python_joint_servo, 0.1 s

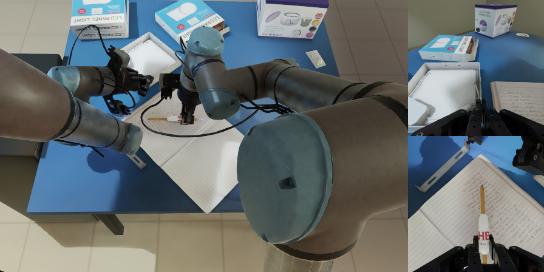R joints 105 -67 108 -133 -81 107, 504 9 39, -1 15 -99, 100 -2 -2, 20. L joints 71 -53 120 -205 -111 -162, 635 121 47, 53 -56 -64, -72 -69 0, 3. Camera 1 -1 854, 48 -5 -88, -2 -100 4
right.servo_j([1.832, -1.166, 1.893, -2.326, -1.408, 1.866])
right.gripper.move(0.020)
left.servo_j([1.232, -0.919, 2.092, -3.570, -1.931, -2.822])
left.gripper.move(0.003)

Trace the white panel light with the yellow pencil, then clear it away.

right.servo_j([1.831, -1.157, 1.901, -2.354, -1.398, 1.859])
right.gripper.move(0.000)
left.servo_j([1.237, -0.906, 2.082, -3.576, -1.935, -2.819])
left.gripper.move(0.000)
